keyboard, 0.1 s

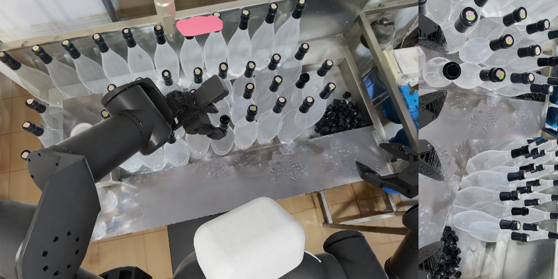R 463 745 188, -44 59 67, 84 0 54, 92. L 34 730 280, 54 82 21, 38 -1 -92, 60. Camera 944, 0 96 29, 100 0 0

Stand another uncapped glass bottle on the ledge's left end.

L> d2 f4 w1 x1
